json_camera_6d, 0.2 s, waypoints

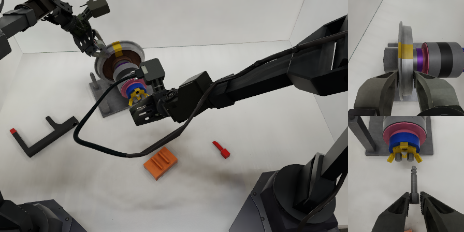R -57 -28 691, -30 -7 95, 90 -35 26, 12. L -215 -202 785, 45 32 83, 44 74 -52, 23. Camera 715, -1 -56 -83
{"right": {"position": [-0.057, -0.028, 0.691], "rotation": [-0.320, -0.933, -0.164, 0.899, -0.353, 0.259], "gripper": 0.012}, "left": {"position": [-0.215, -0.202, 0.785], "rotation": [0.778, -0.597, -0.194, 0.436, 0.737, -0.517], "gripper": 0.023}}

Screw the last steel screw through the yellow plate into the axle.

{"right": {"position": [-0.068, -0.023, 0.707], "rotation": [-0.346, -0.924, -0.163, 0.894, -0.377, 0.242], "gripper": 0.000}, "left": {"position": [-0.215, -0.202, 0.785], "rotation": [0.778, -0.597, -0.195, 0.437, 0.737, -0.516], "gripper": 0.001}}
